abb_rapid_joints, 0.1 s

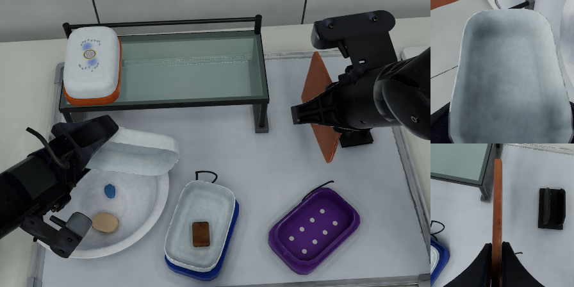R joints 32 87 -71 -13 48 25, 354 -148 226, 52 12 -85, 19 -98 -3, 6. L joints -5 83 -27 52 -45 80, 334 144 195, 71 -64 -29, 4 44 -90, 77. Camera 2 7 729, 52 -2 -85, -5 -100 -1
T_ROB_R: MoveAbsJ [31.9,86.7,-70.5,-12.6,48.1,24.7], vmax, fine, tool0;
T_ROB_R: g_MoveTo 5.6;
T_ROB_L: MoveAbsJ [-5.3,83.2,-26.8,51.7,-45.2,80.2], vmax, fine, tool0;
T_ROB_L: g_MoveTo 76.9;

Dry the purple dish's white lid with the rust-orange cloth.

T_ROB_R: MoveAbsJ [44.9,81.2,-68.5,-19.4,51.5,37.6], vmax, fine, tool0;
T_ROB_R: g_MoveTo 0.0;
T_ROB_L: MoveAbsJ [-14.8,84.1,-30.7,42.2,-35.7,63.2], vmax, fine, tool0;
T_ROB_L: g_MoveTo 65.7;
